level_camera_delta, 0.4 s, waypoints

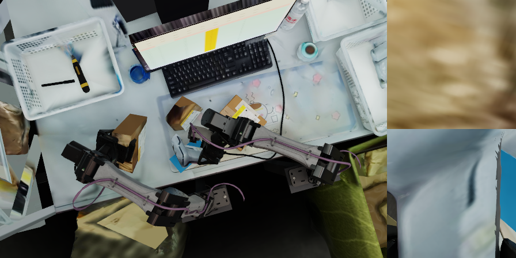R 25 1060 -22, -54 69 -49, 16 65 74, 66. L -248 1034 39, 24 82 51, -91 1 41, 77. Camera 1247, 0 100 6, 100 0 0

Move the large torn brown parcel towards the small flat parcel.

R505506493500496496459 L515469509508488491459
